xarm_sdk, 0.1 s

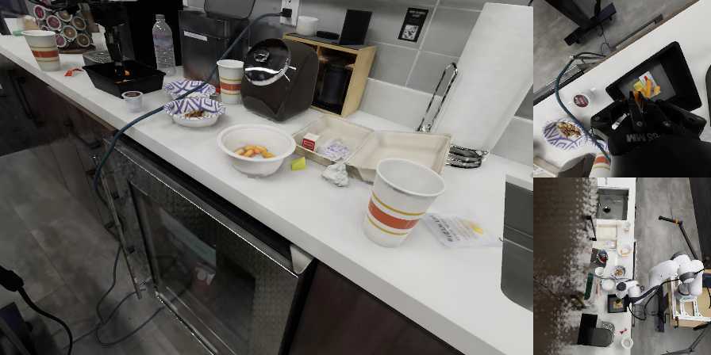R 573 142 72, 2 -2 -100, 49 87 -1, 14. Camera 207 -687 304, 66 48 -58, 64 -76 10
arm.set_servo_cartesian([572.7, 141.6, 71.7, -179.3, 1.6, 150.7])
arm.set_gripper_position(136)

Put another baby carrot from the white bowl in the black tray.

arm.set_servo_cartesian([577.8, 153.3, 53.7, -180.4, 0.0, 151.9])
arm.set_gripper_position(4)
